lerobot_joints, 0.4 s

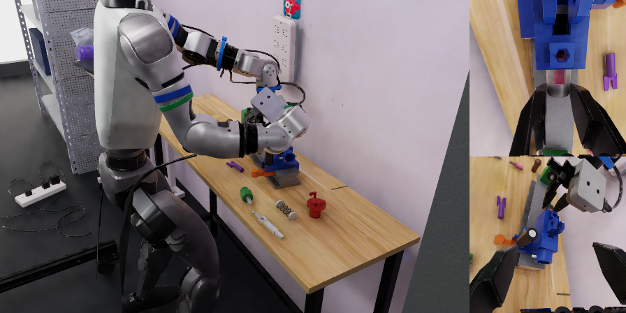R joints -27 -13 -21 24 -26 -42 87, 294 -72 168, 22 84 -50, 82 12 56, 78. L joints -64 14 -49 52 17 23 -66, 328 65 87, 2 -23 -97, -100 -1 -2, 22. Camera -87 -875 585, 28 83 -48, 95 -32 0
{"right_j1.pos": -27.3, "right_j2.pos": -13.3, "right_j3.pos": -20.8, "right_j4.pos": 23.8, "right_j5.pos": -25.7, "right_j6.pos": -41.6, "right_j7.pos": 87.2, "right_grip.pos": 98, "left_j1.pos": -64.0, "left_j2.pos": 14.0, "left_j3.pos": -48.7, "left_j4.pos": 52.1, "left_j5.pos": 17.3, "left_j6.pos": 22.7, "left_j7.pos": -65.8, "left_grip.pos": 27}

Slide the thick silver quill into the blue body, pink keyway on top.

{"right_j1.pos": -27.3, "right_j2.pos": -13.3, "right_j3.pos": -20.8, "right_j4.pos": 23.8, "right_j5.pos": -25.7, "right_j6.pos": -41.6, "right_j7.pos": 87.2, "right_grip.pos": 99, "left_j1.pos": -65.3, "left_j2.pos": 11.4, "left_j3.pos": -48.8, "left_j4.pos": 54.6, "left_j5.pos": 17.4, "left_j6.pos": 23.4, "left_j7.pos": -65.3, "left_grip.pos": 21}
